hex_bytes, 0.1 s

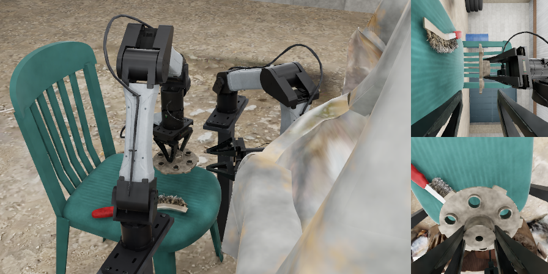R -84 770 1171, 0 100 -2, 52 2 86, 42. L 16 796 1178, -100 0 -8, 0 -100 -1, 53. Camera 1296, 0 52 85, 100 0 0

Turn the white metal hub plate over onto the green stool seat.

8007FB80B800800800FFF800800800800800800794
